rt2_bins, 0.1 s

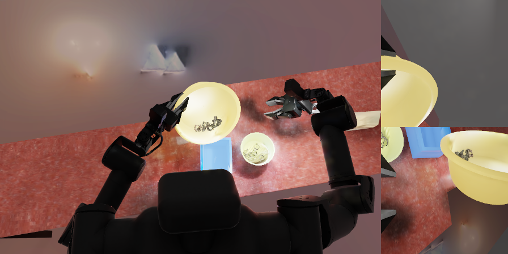R 451 -305 155, 14 71 -69, 96 -27 -8, 44. L 460 21 263, 76 -63 -17, -65 -76 -7, 18. Camera 8 9 1280, 32 -1 -95, -4 -100 -1

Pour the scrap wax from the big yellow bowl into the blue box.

0 128 128 128 128 128 128 147 128 129 128 128 128 129 255
